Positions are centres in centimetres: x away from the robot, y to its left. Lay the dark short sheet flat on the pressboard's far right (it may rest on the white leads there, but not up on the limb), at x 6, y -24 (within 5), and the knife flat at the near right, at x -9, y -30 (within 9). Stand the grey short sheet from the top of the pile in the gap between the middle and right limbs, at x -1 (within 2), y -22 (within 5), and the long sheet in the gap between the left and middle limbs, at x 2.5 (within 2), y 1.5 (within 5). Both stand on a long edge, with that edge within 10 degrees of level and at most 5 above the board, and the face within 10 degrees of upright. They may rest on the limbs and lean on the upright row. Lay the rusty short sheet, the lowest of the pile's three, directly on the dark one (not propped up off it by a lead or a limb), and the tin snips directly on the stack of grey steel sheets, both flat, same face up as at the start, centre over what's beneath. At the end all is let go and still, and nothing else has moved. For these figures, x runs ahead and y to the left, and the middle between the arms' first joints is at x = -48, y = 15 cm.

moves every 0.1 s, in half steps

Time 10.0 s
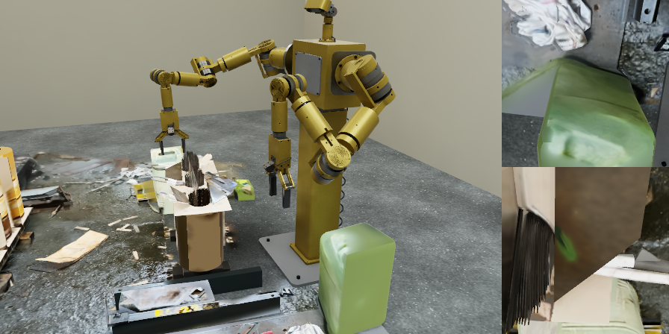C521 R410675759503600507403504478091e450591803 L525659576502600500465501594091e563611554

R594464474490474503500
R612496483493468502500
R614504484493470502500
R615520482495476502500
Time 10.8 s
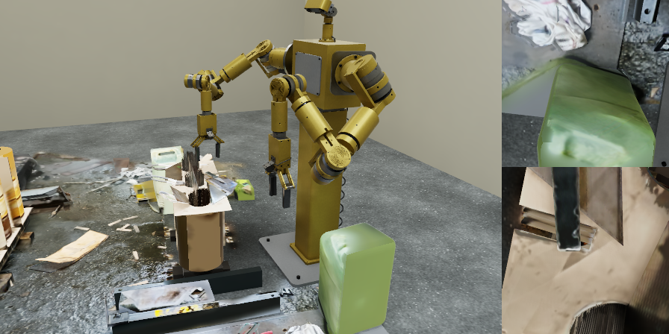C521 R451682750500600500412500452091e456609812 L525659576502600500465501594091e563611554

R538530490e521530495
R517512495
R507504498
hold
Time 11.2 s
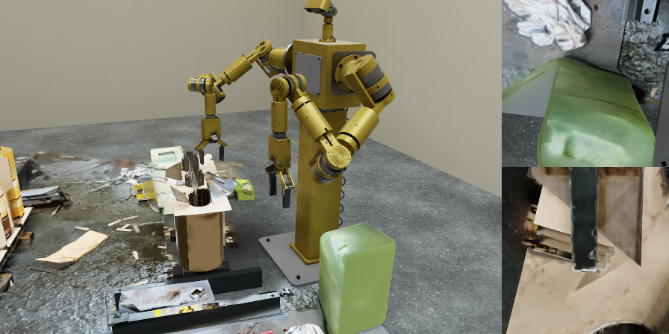C521 R455685748500600500413500451091e459613811 L525659576502600500465501594091e563611554

hold
R500508500498502499460
R500518500498502499460
R502534505500502500464
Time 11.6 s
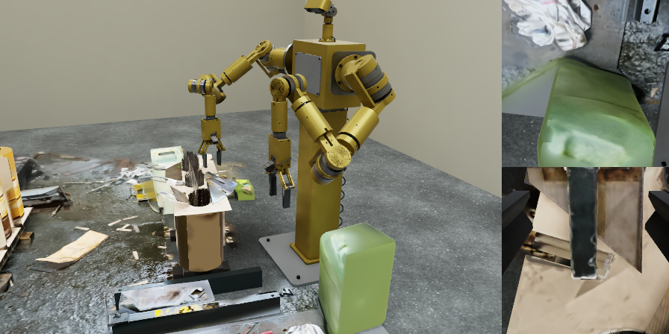C521 R456688748500600499412499452053e460614812 L525659576502600500465501594091e563611554

R502544505502504501484
R504542506
R503534503
R504526501
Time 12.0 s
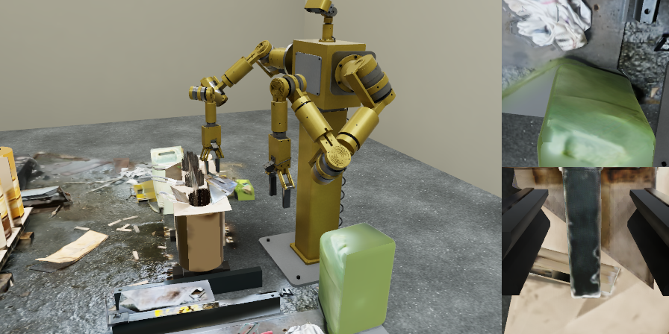C521 R456696748500600500411499453043e462617813 L525659576502600500465501594091e563611554

R502522501
R502512501
R501504503
hold
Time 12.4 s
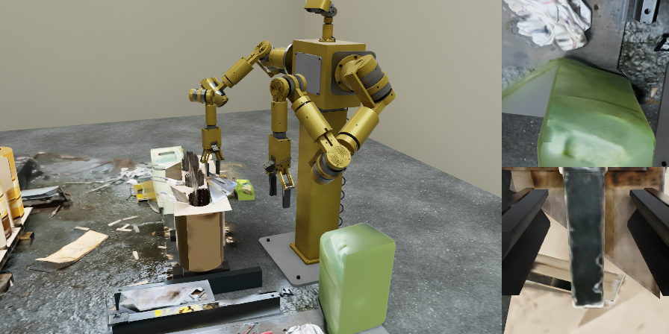C521 R456698748500600500412500453043e463618814 L525659576502600500465501594091e563611554

hold
R500500500500500500460
R500500500500500500460
R500500500500500500471
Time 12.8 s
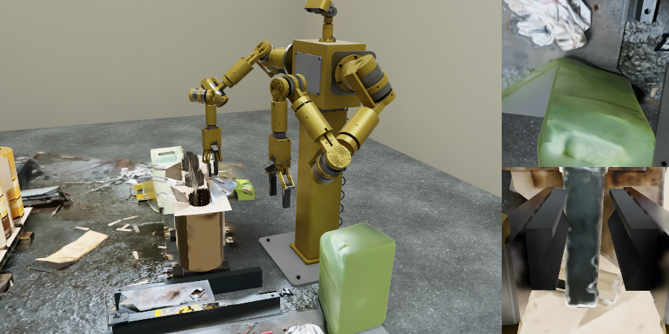C521 R456698748500600500412500453022e463618814 L525659576502600500465501594091e563611554

R500500500500500500480
R500500500500500500480
R500500500500500500480
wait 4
R499486504
R498472506
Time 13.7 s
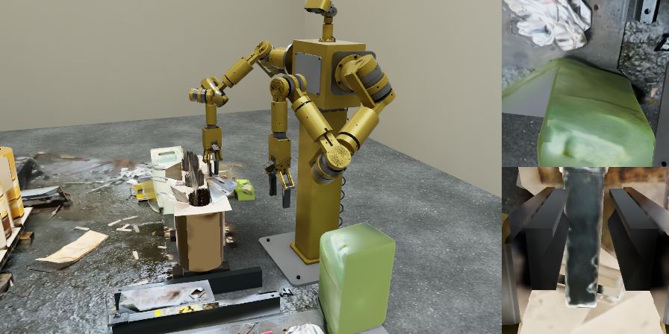C521 R456697750500600500412500453022e462617815 L525659576502600500465501594091e563611554

R494452530500504500490
R488434551502508501490
R477460587503516503490
R474488614505522504490
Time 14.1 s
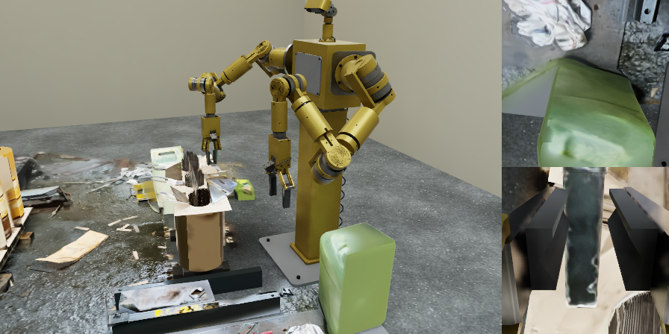C521 R454687762500600501408500461022e459613824 L525659576502600500465501594091e563611554

R474502631508526503490
R476504632508526503490
R476514625508522503490
R473524616508520503490
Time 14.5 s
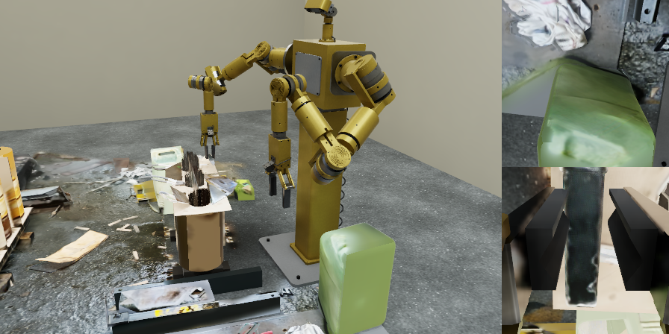C521 R450688784499600505403500476022e459610844 L525659576502600500465501594091e563611554

R473544586506512502490
R476560555
R490550528
R502534513
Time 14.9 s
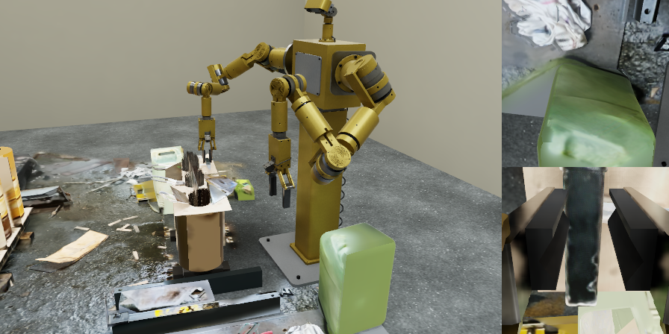C521 R445698796498600507402499481022e463609855 L525659576502600500465501594091e563611554

R503518503
R501506503
hold
hold
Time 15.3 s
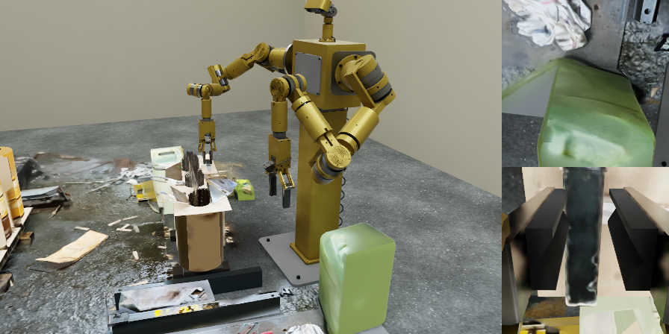C521 R445700797498600507402499481022e464609855 L525659576502600500465501594091e563611554

R500498500500500500522
R500498500500500500522
R500500500500500500519
hold
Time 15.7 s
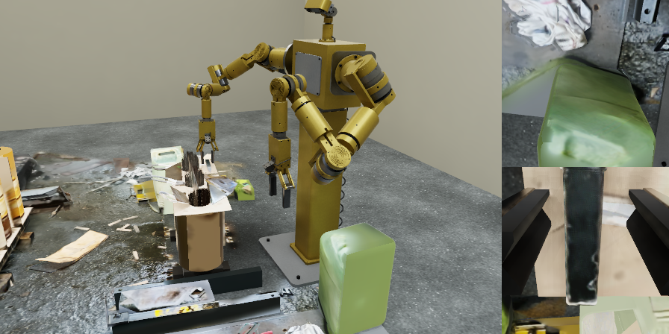C521 R445700797498600507402499481042e464609855 L525659576502600500465501594091e563611554

hold
hold
R504484501500500500540
R508470501500500500540
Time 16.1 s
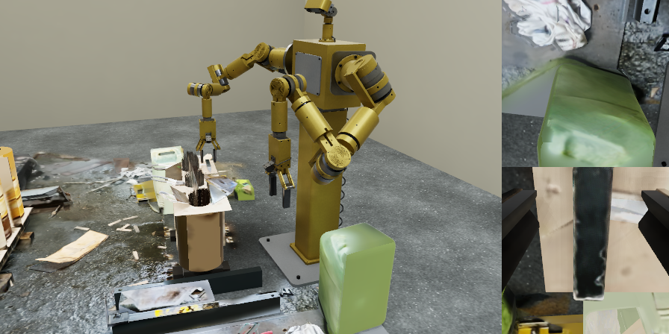C521 R447698797499600508402500481064e463609854 L525659576502600500465501594091e563611554

R517448481499496504537
R528430463495492507518
R537458420490484511507
R542492388488478517500
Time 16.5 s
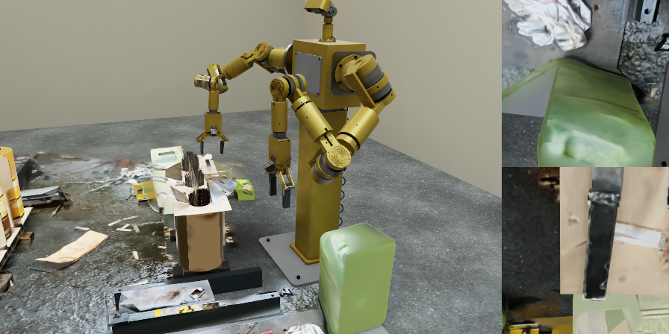C521 R453689787491600504404493474090e461610848 L525659576502600500465501594091e563611554

R554504373488476517500
R556506367486476516500e501534403
R555506369486476514500e498516406
R555506375488474515500
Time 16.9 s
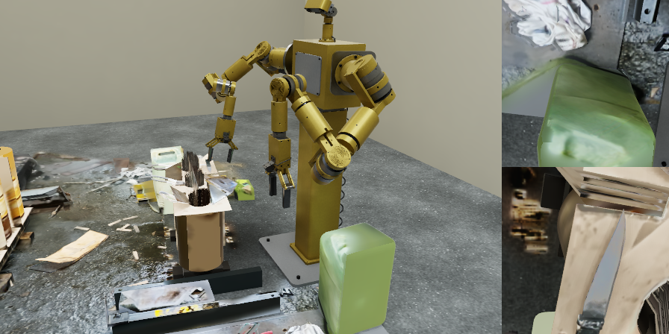C521 R463690761479597493411478460090e462617829 L525659576502600500465501594091e563611554

R554506373488476517500
R558510372488478515500
R547520381490482509500e525514413
R534530393494488504500e521506425
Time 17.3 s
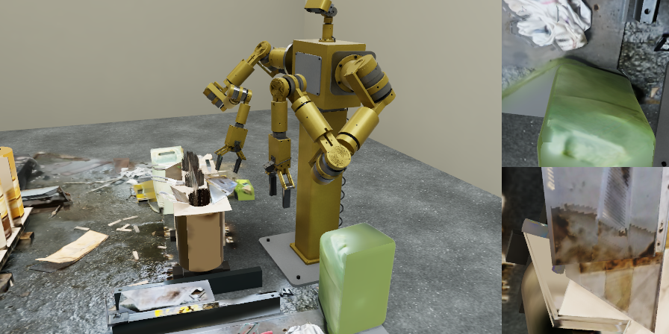C521 R472693739472594483419467451090e468623812 L525659576502600500465501594091e563611554

R512526430
R509518457
R505508480
R504502495
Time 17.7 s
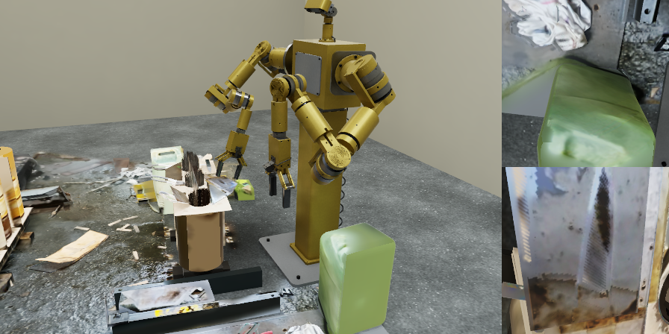C521 R473697728471594481421465450090e471624804 L525659576502600500465501594091e563611554

hold
hold
R499510497
R499522496500496500500
R498534495
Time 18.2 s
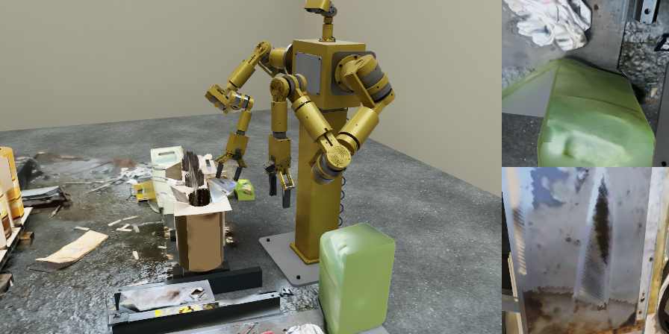C521 R472700726471594480422465449090e471624804 L525659576502600500465501594091e563611554

R493542495
R494536498
R496528499
R498514499
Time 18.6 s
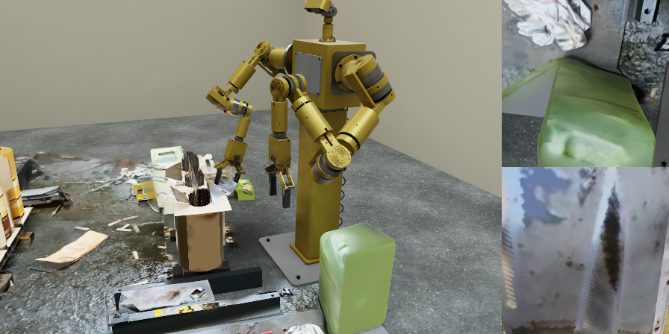C521 R471706726471594481422465448090e473626806 L525659576502600500465501594091e563611554

Re494494500
Re493494502
hold
hold
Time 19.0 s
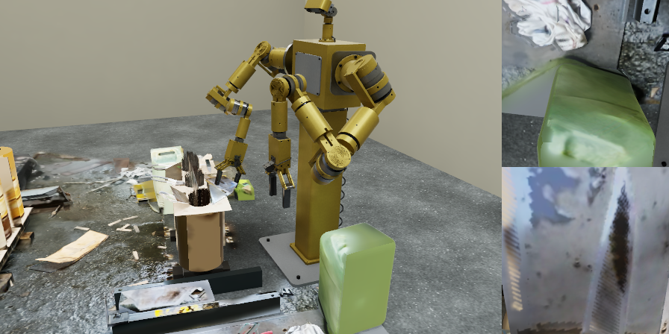C521 R471707726471594481422465448090e472626805 L525659576502600500465501594091e563611554

hold
R498502499
R498504499
hold
R500504500
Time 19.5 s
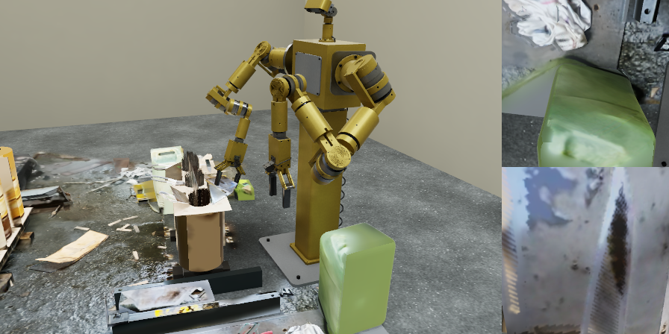C521 R471707726471594481422465448090e472626805 L525659576502600500465501594091e563611554

R498504499
R498504499
R498506499
R498506499
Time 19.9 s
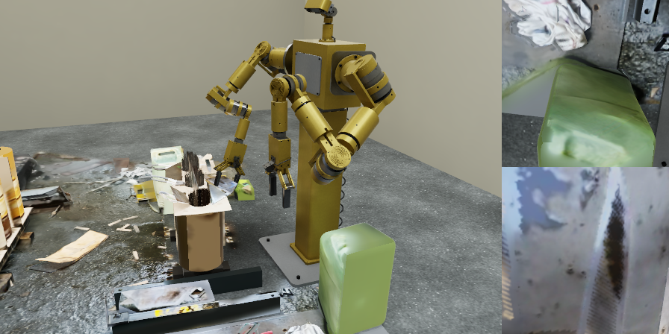C521 R470708725471594481422465448091e472626806 L525659576502600500465501594091e563611554

R499504497
R500500500
R500500500
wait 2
R502496501
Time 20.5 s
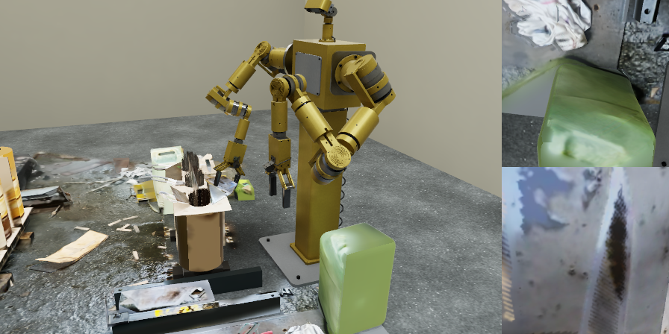C521 R470708725471594481422465448093e472626805 L525659576502600500465501594091e563611554

R502492501
R500494500
hold
hold
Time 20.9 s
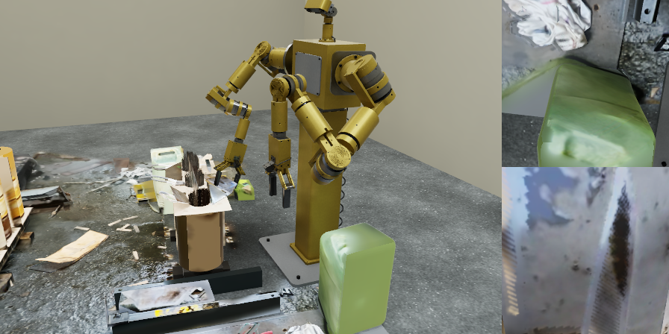C521 R470708726471594481422466448092e472626805 L525659576502600500465501594091e563611554

hold
R500500500500500500471
R500500500500500500471
R502498501500500500480
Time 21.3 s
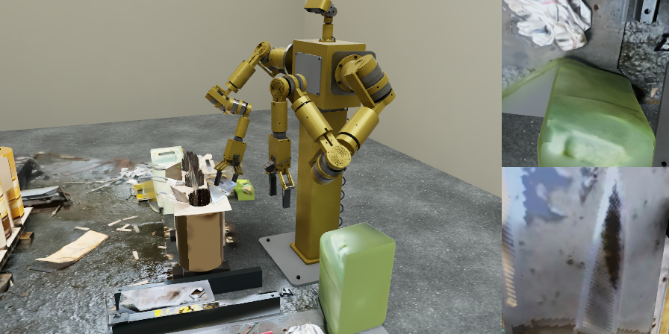C521 R470706725471594481421465449077e472625805 L525659576502600500465501594091e563611554

R503502503500498500487
R503498503500498500487
R501500503500500500487
hold
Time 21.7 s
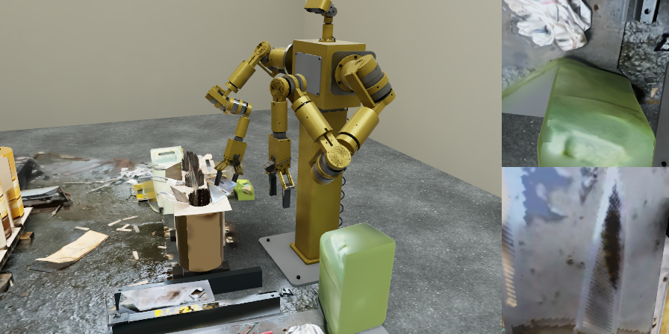C521 R470706725471594480422465449077e472625805 L525659576502600500465501594091e563611554

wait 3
R505486504
R510472508
R512438508504494506490
R514408514509488512490
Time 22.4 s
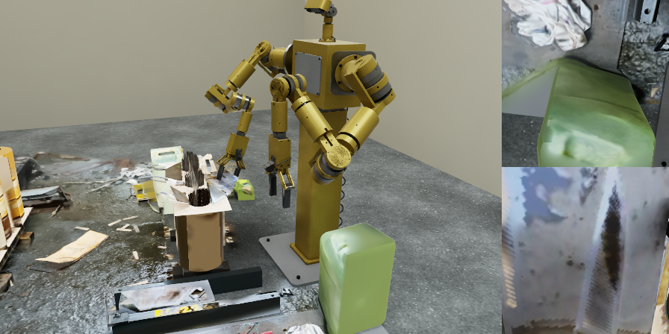C521 R473698730469594484424465445077e471622801 L525659576502600500465501594091e563611554

R501384503519466530490
R487372500532448548490
R479382499541438553490
R478400503548432551490e506404388
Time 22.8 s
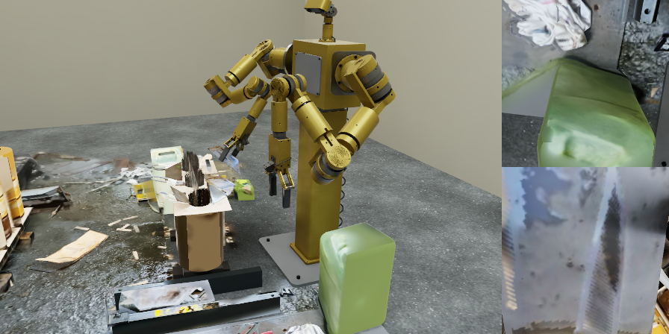C521 R470674734445583492464468412077e470610781 L525659576502600500465501594091e563611554

R471428511555432547490e506408411
R462448516560432547490
R462468524561434543490
R462482529564434540490
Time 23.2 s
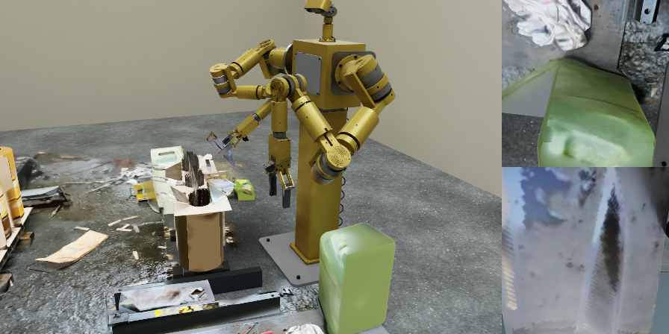C521 R463665739424565493519511402077e472596768 L525659576502600500465501594091e563611554

R453492530567438539490e511466470
R449498531567440539490e511474474
R433506527570440542490
R422518527570440542490
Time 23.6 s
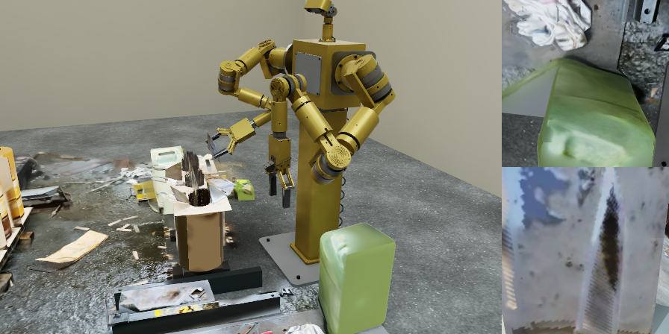C521 R450666746413546484546566440077e473592764 L525659576502600500465501594091e563611554

R410532525566448541490
R403542521562454539490e482530527
R417538513539472527490e473528539
R434538512517490512490
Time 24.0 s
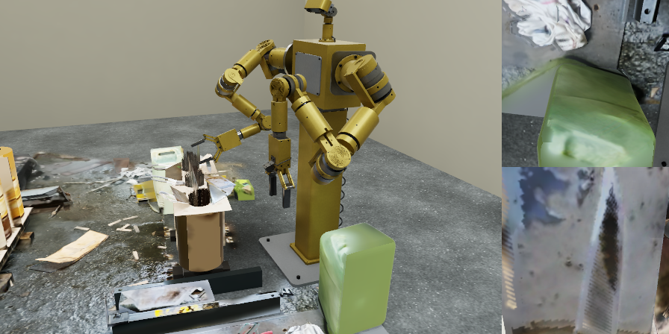C521 R432674748410533473539590481077e470596769 L525659576502600500465501594091e563611554

R453526502507496505490
R467518499
R482508498e485508524
R494500500e489508519
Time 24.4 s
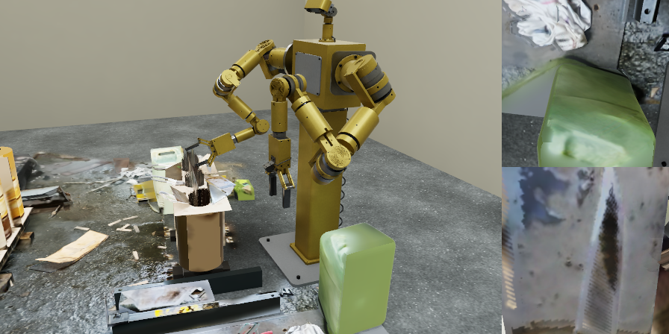C521 R426677747409532472537591484077e467597772 L525659576502600500465501594091e563611554

R497502508
hold
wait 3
R498500499
R496500499
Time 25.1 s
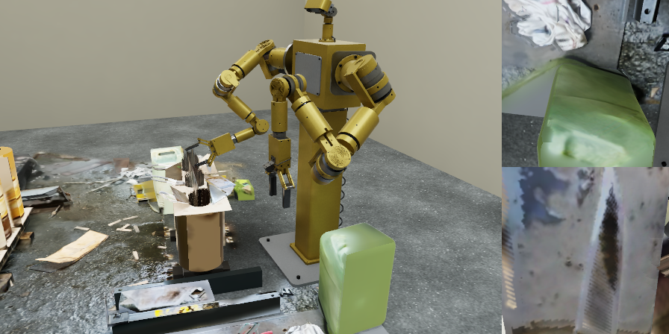C521 R426678748409532473538591484077e467597773 L525659576502600500465501594091e563611554

R494498498
R494498498e489504517
R494500498e488508521
R494502504
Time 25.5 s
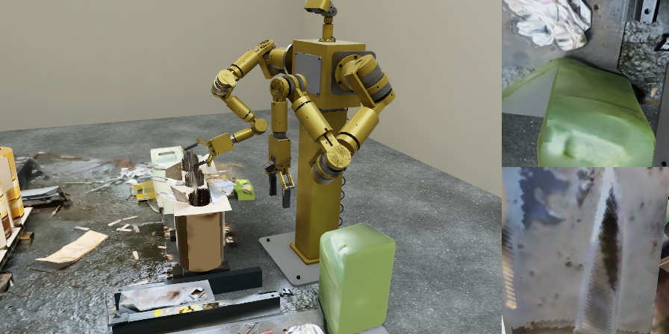C521 R425677748409532473537591484077e465597775 L525659576502600500465501594091e563611554

R500500500
R500500500
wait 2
R500508500
R501516503500496500490
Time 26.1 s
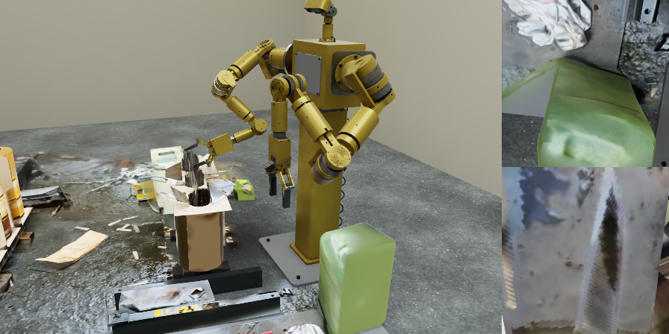C521 R425678748410532472538591484077e465598776 L525659576502600500465501594091e563611554

R503520510
R501520515503498499490
R498518523e491516524
R494512530e490518528
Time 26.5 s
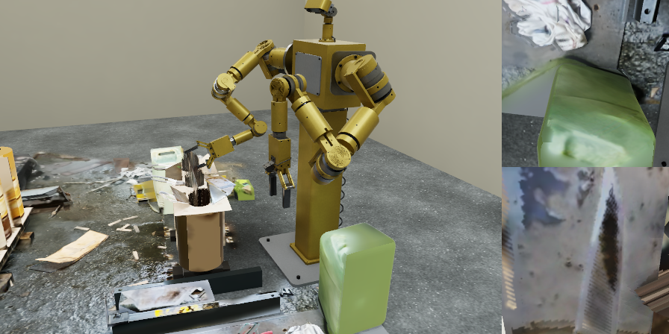C521 R425681750410533470538591485077e465601778 L525659576502600500465501594091e563611554

R492510542502506501490
R492506542504508501490
R494506540504506499490
R493504542504506499490
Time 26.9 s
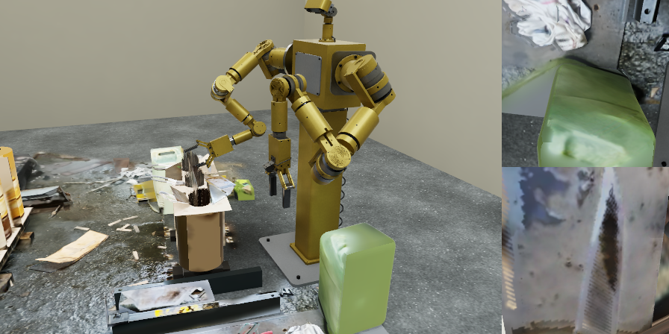C521 R423683759409533476537592486077e464603782 L525659576502600500465501594091e563611554

R494508536510504501490
R494512528516504504490
R499512510520502505490
R503514499520498503490
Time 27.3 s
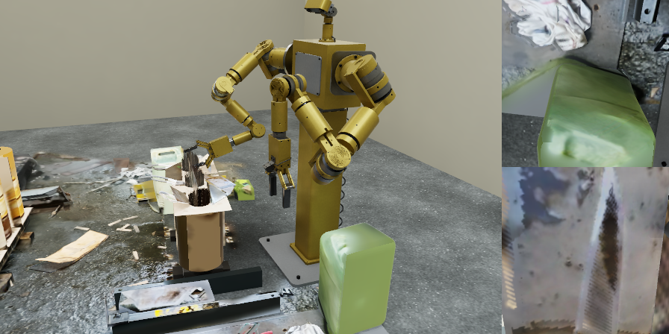C521 R422685764408533482535594497077e464604782 L525659576502600500465501594091e563611554

R503512492518496502490
R503512492516496504490
R502506494508498501490
Re497504508
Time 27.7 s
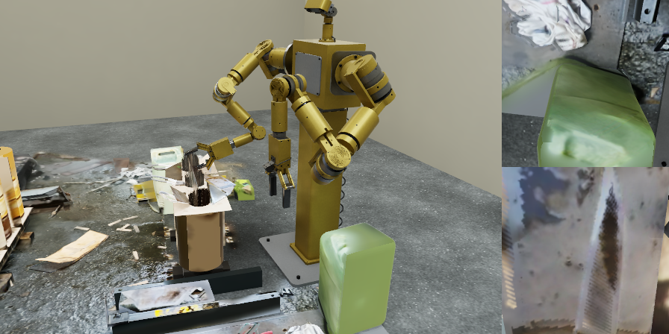C521 R423687763408534483533594507077e466605780 L525659576502600500465501594091e563611554

Re497504509
R501502504
hold
hold
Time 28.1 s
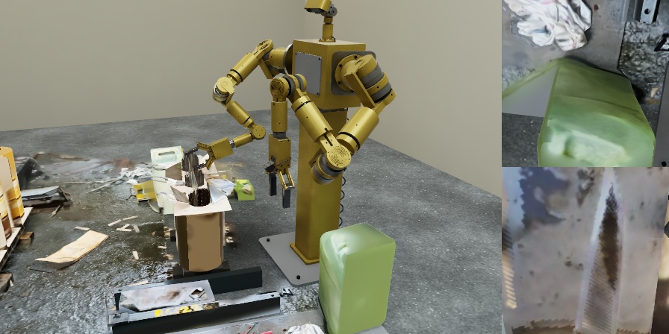C521 R422687763407534483533594506077e465605781 L525659576502600500465501594091e563611554

R500500500499500502515
R500500500500500500515
R502502501500500500513
hold
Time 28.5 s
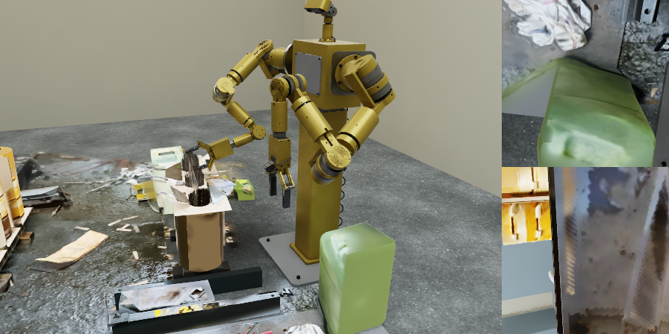C521 R423687763407534483533594506091e466605781 L525659576502600500465501594091e563611554

hold
hold
hold
R512494502
R524490504
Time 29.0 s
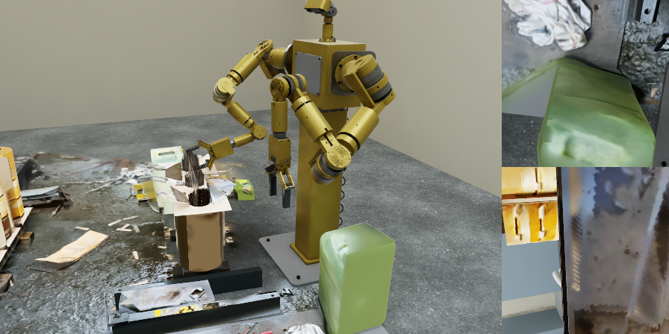C521 R424686764407533483532594506091e466605781 L525659576502600500465501594091e563611554

R556484505499500496500
R582476504501500492500
R592480469505498468500
R593486436509498446500
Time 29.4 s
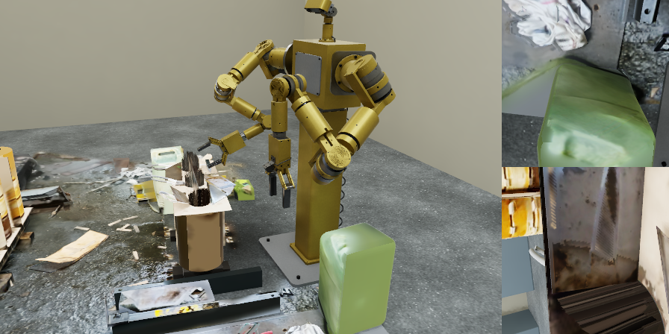C521 R442684761415550485549586510091e466600777 L525659576502600500465501594091e563611554

R577478411508496441500e441366500
R566484409511494440500e437360528
R556506414511484445500
R554530415512472449500
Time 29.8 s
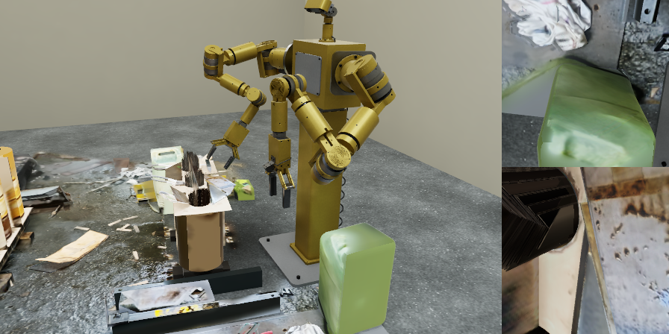C521 R459685744444582485578558525091e456577780 L525659576502600500465501594091e563611554

R538546435511468464500
R528558451509466474500
R520546475509476482500e497476501
R510528484504488489500e503468486
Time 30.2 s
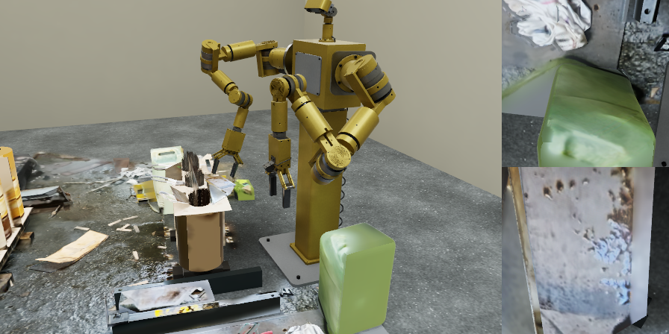C521 R468697733470594482580535549091e452571787 L525659576502600500465501594091e563611554

R499510491501492498500
R497502497
hold
hold
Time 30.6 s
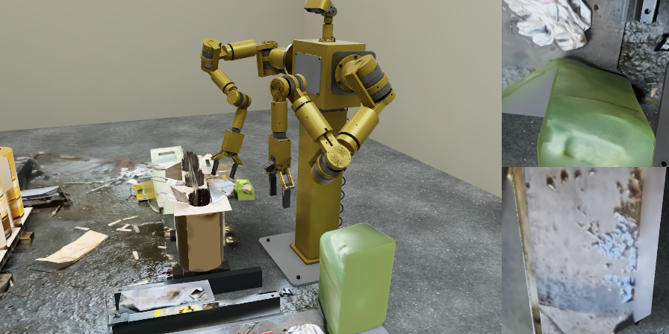C521 R467698732471594481579535550091e452569786 L525659576502600500465501594091e563611554

hold
R496510501
R491520501500498500500
R487534502e508494484
R485544501503498499500e511494474
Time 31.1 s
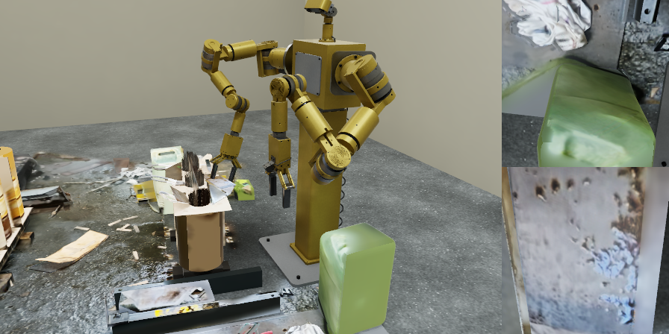C521 R466703732472594481579534551091e453570784 L525659576502600500465501594091e563611554

R486534497
R489526496
R496514499e508496484
R501504503e507488486
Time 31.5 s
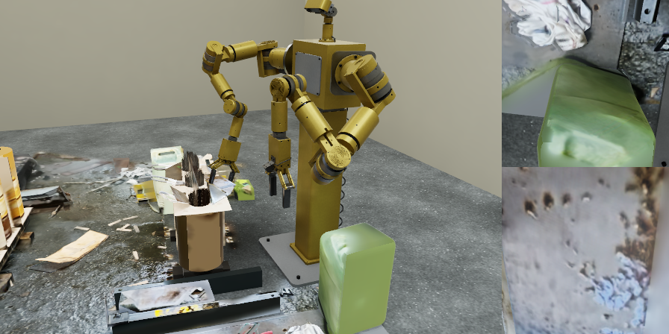C521 R464708732472594482579533552091e454570782 L525659576502600500465501594091e563611554

hold
hold
hold
R499502497
R498504499
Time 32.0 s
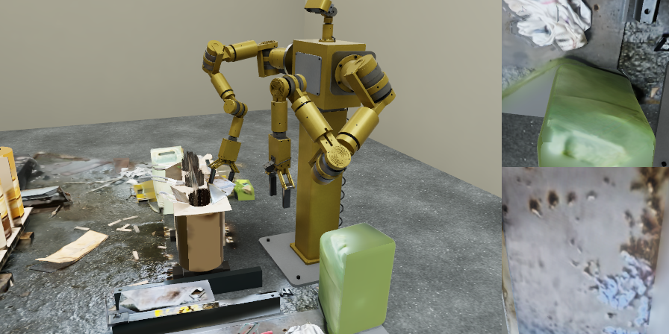C521 R464708731472594481579534552091e455569780 L525659576502600500465501594091e563611554

Re513480475
R498504499e518472468
R500500500500500500500
R500500500500500500500
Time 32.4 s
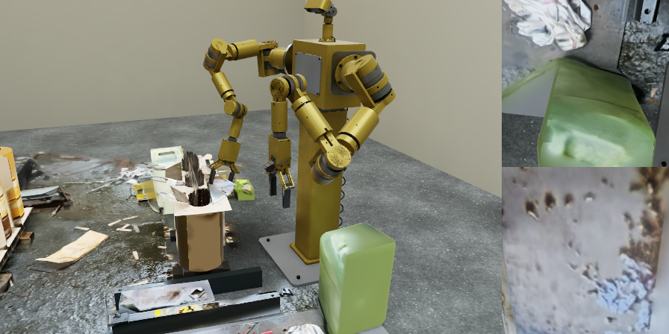C521 R464708732472594481579533551091e457567777 L525659576502600500465501594091e563611554

hold
hold
R502496501
R502492501
R500494500
